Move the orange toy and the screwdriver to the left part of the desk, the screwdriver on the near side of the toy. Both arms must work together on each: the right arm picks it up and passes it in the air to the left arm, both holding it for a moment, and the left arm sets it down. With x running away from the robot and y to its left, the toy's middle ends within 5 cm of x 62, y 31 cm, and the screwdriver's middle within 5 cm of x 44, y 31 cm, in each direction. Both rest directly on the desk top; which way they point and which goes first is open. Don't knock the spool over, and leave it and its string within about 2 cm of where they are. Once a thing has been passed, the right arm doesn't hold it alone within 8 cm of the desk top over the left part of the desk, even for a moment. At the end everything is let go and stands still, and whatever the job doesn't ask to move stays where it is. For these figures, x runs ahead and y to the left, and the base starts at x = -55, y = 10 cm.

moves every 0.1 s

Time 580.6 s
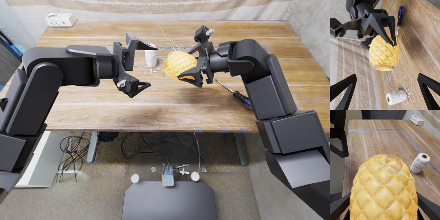C559 R516583340416547528527492596074e594592269 L498573330584540538477588459099e405579267

R494503491 L506501497504504504500
R497503493 L502502497501502502500
R498504494 L501501498
R498504494 L500502498
R498504494 L499502499
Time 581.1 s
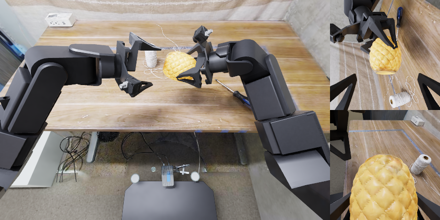C559 R516583339416547527527492596074e594592269 L499573330584540537474589462099e405577268

R498504494 L499502498
R498503496
R499500498
hold
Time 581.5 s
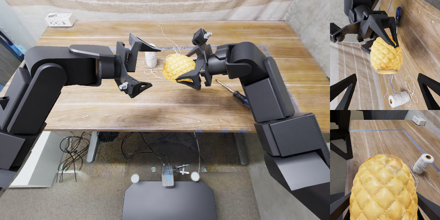C559 R515584338416547527526492596074e594593268 L499573329584541537474589462099e404577268

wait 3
L504502502
L508504504
L518508508
L526510513
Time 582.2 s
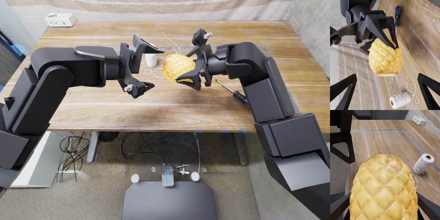C559 R515584338416547527526492596074e594593268 L502575330583541537472589464099e406578270

L533515516
L533519518
L528518516
L524515514
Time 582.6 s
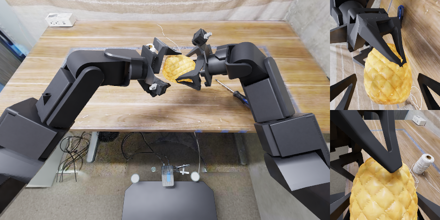C559 R515584338416547527526492596074e594593268 L514580335584540536473589464099e415581275

L516511511
L511508509
L506505507
L504504506
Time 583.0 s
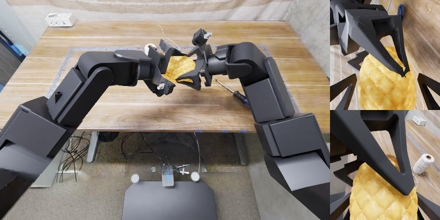C559 R515584338416547527526492596074e594593268 L517582336584540536473589464099e418582277

L503502505
L503502504
L503502504
L503502504
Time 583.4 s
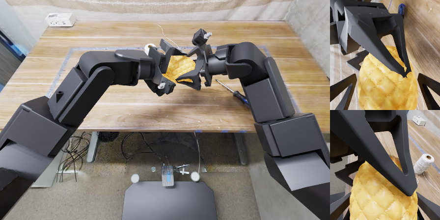C559 R515584338416547527526492596074e594593268 L517582337584540536473589463099e419582278

L502502503
L500501502
hold
hold
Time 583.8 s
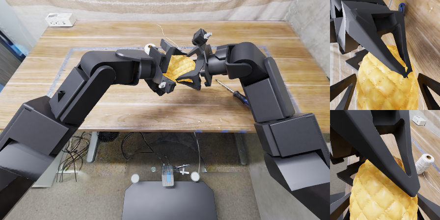C559 R515584338416547527526492596074e594593268 L517583338584541536473589463099e419582278

hold
L500500500500500500460
L500500500500500500460
L500500500500500500460
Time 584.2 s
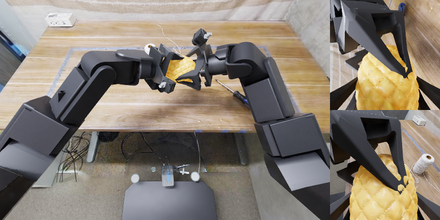C559 R515584338416547527526492596074e594593268 L518583338584541536473589462074e419582278

L500499500500500500460
L500499500500500500460
L500499500500500500460
hold
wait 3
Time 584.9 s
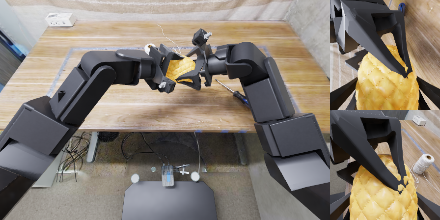C559 R515584338416547527526492596074e594593268 L518583338584541536473589462074e419582278

R500500500500500500527
R500500500500500500527
R500500500500500500524
R500500500500500500506
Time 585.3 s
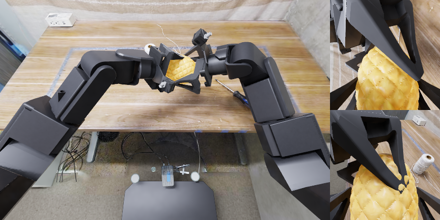C559 R515584338416547527526492596099e594593268 L518583338584541537473589463074e419582278

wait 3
R501499500
R502499500
R508495498
R514492496 L499500500
R525489494 L491499500498498499490
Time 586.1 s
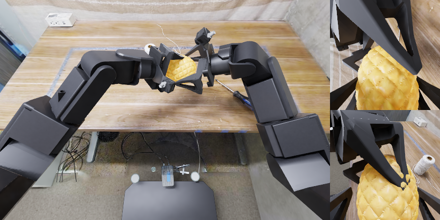C559 R517582336415546525525493597099e597592267 L518583338584541536473589462074e419582277

R533489494 L484499501497496499490
R539491493500504498500 L471499507494493497490
R543494491499505498500 L461503510492490495490
R544500489499506497500 L448507519489485494490
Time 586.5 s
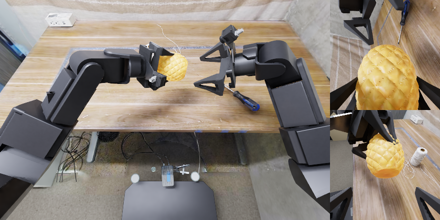C559 R531580332416547528529495596099e607589261 L509582340583539540483586452074e416583273

R545506492499507496500 L442512523485482493490
R543511492498508496500 L438516531484480493490
R543514492497509496500 L438518533483479492490
R544515492497509496500 L438520534482478492490
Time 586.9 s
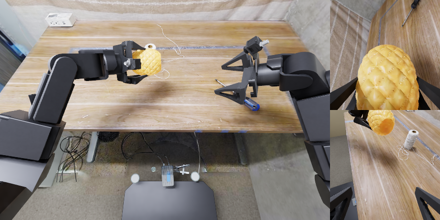C559 R548585329422552534539497592099e617587250 L489586351576540551507574433074e414586267

R544515493497509496500 L439521534482479491490
R544515493497510495500 L441520533482479490490
R544516493497510495500 L442520533481479490490
R544516492497509495500 L444518533482479489490
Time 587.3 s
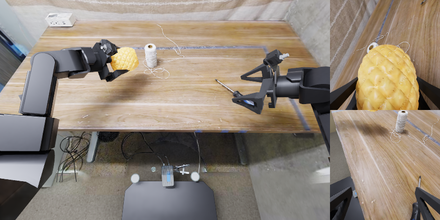C559 R564592325430558541550499587099e623584238 L467594363566546560535552422074e414587266

R545516493497509495500 L444515535483479489490
R547517494496510496500 L444515533483480489490
R548519494495510496500 L444517532482480489490
R548519493496510495500 L445518531482480489490
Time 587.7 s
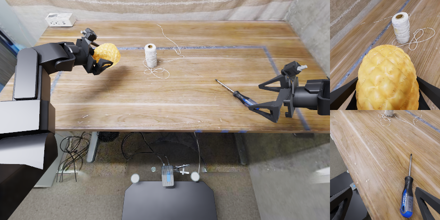C559 R579598322438563546559500581099e628581228 L446600375555553565561528426074e416584272

R547519494496510495500 L447519531483480489490
R545518493496510496500 L455522526485483490490
R544517494496509496500 L460524521487486491490
R537514495496508497500 L467528513490489494490
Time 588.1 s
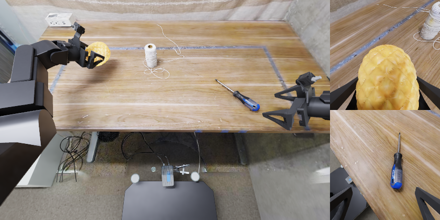C559 R594605318446568549568501573099e630578221 L433607387549557566577506437074e416576281

R532511497497507497500 L469530508491491497490
R523507498498505498500 L480529501494495499490
R518505498498504498500 L488525498496497500490
R512502500 L491518496497499501490
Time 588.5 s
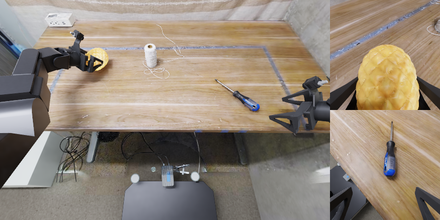C559 R600608317450570550572501570099e631577219 L428617388547560565581501441074e414571285

R508500500 L492512497
R506499501 L491503499
R506499501 L490501499
R506499501 L490501498
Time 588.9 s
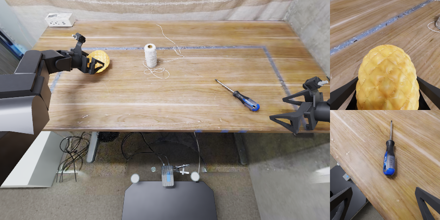C559 R601608317450571550572501570099e631577219 L429619388548560564581500441074e414570286

R506499501 L490501498
R505499501 L490500498
R503500501 L490500498
L491500499
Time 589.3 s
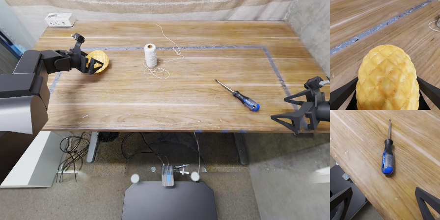C559 R602608317451571550572501569099e631576219 L427618388547560565581500441074e414569286

L495500499
L498501499
hold
hold
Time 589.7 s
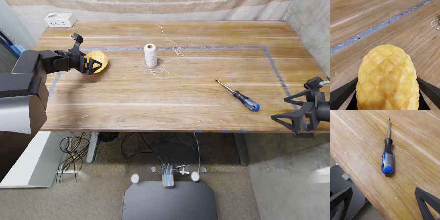C559 R602608317451571550572501569099e631577219 L426619388546561565581501442074e413569286

R498502504501500500471 L500500499500500500527
R495505507501501500471 L500500499500500500527
R488511513500503501483 L501498500501500500524
R481515520501504502500 L500498500501500500505
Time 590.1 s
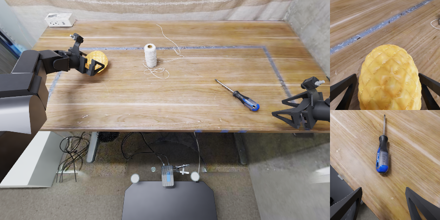C559 R603612320456573552575498566069e629579220 L426619388546561565581500442099e413569286

R474522523501503503500 L498496497
R474525524501503503500 L496491495
R477522523501502503500 L491481490
R478519519500500503500 L488473487
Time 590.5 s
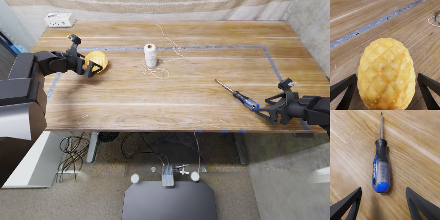C559 R596621328457572555577498563069e622586226 L424618384546563563581499442099e412573282

R483514514 L483463483504499500500
R486509512 L482454481504500500500
R489504508 L482454483505500501500
R490501506 L484457486505499501500
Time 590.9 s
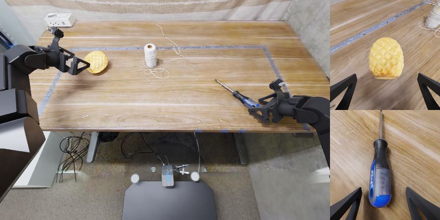C559 R594625331457572554577499563069e620588230 L418604375546562563581498442099e411579274

R492499505 L490470491504499501500
R492499504 L495481495503500501500
R492498504 L498490497
R491498504 L498493499
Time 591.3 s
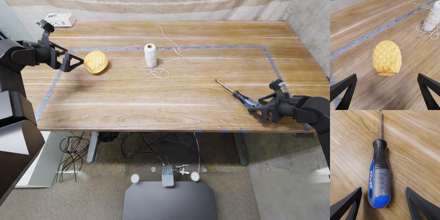C559 R594625331457572554578499563069e620588230 L416599373546561564581500442099e410580272

R491498504 L498495500
R493498503 L499495500
R497499501 L499496500
L500496500
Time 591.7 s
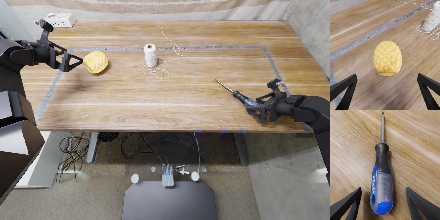C559 R592625332456571554577500564069e619589231 L416598373546561565581500442099e410580272

hold
hold
hold
hold
hold
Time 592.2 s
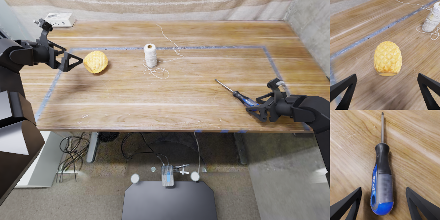C559 R592625332455571554577500564069e619589231 L416598373546561565582501442099e410580271

R500499500500500500460 L504498498501501501466
R500499500500500500460 L507497496502503502466
R500499500500500500460 L517493492506507505478
R500499500500500500465 L524491489508509506500
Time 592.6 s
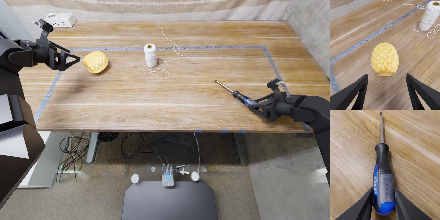C559 R592625332455571554577500564032e619589231 L418596371547559566578507438062e410582269

R500497500500500500469 L533488484511512509500
R500495500500500500469 L542486482512515511500
R497487500501499500469 L551484479514518513500
R494478500 L553482478516519514500
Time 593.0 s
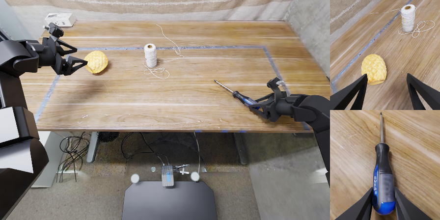C559 R591624331455572553577501564032e619589231 L432590363551555566562530427063e411586263

R487465502503496501490 L553480476516519514500e492502484
R481457503505494502490 L553480476516519514500e487496486
R470452505506491502490 L548483472515520517500
R463450505507489502490 L545480473516519515500
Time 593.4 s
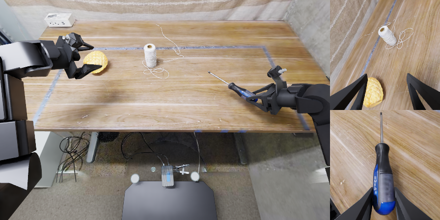C559 R581610332447568551571503570032e619588234 L450583353558550564535555424063e408586258

R453454505508486503490 L549480474516519514500
R446459505508485504490 L551481473515520514500e482484500
R439468504508484505490 L549481473516519515500e478479504
R432472503508483506490 L544484471516519517500
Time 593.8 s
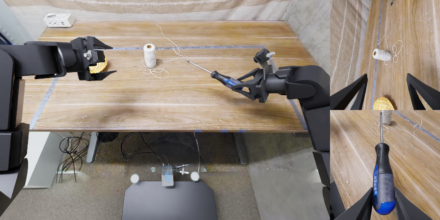C559 R560597335434560545556499583032e616589245 L468578343564550559504574433063e404582258

R431474503507483507490 L549478474516520513500
R433474504507483507490 L552477474517520513500
R440476504507485506490 L550481478516518512500e498481527
R446481504505487505490 L549486480513517511500e501481530
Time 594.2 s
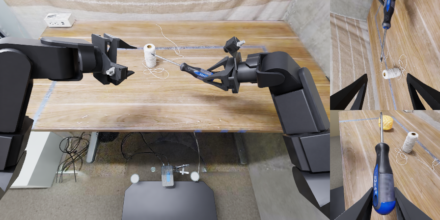C559 R534587336420550534536494593032e606591258 L486570334569549553477585452063e403577266

R459487503503490504490 L543497490510513510500
R469491503502492503490 L543501499508511507500
R483495503501496501490 L544510505504508503500
R490498503501498501490 L542513511502505501500
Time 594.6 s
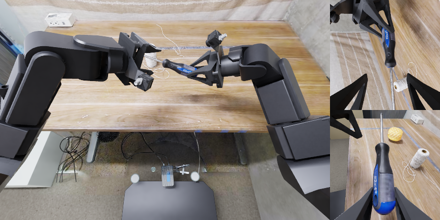C559 R523584337416546527527492596032e601591265 L501571334571549551464587466063e408575276

R497499502 L531520516
L526521519
L518517517
L515514513
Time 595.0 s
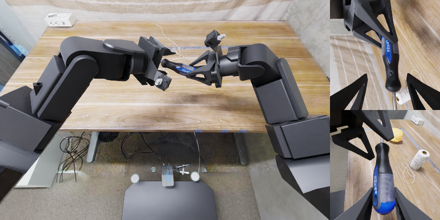C559 R522584337415546527526492596032e600591266 L510577338572549550464587466063e414576280

L509509510
L507507507
L505504506
L504503505
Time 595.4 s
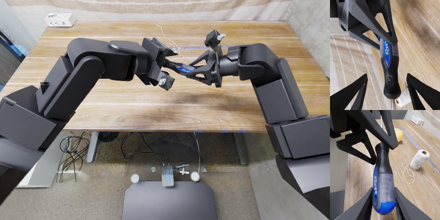C559 R522584337415546527526492596032e600591266 L511578339572549549464587466063e416576281

L503502505
L503502505
L503503505
L503503504
L502502503
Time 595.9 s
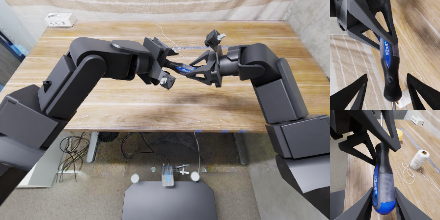C559 R522584337415546527526492596032e600591266 L512579340571550549464586465063e416576282

L501501502
hold
hold
hold
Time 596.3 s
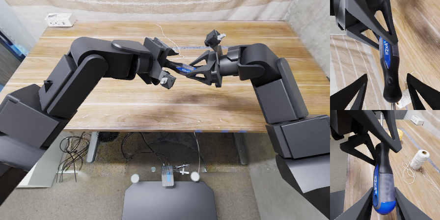C559 R522584337415546527526492596032e600591266 L512579341571550549464586465063e417576282

L501499500500500500460
L500499500500500500460
L500499500500500500460
L500498500501500500470
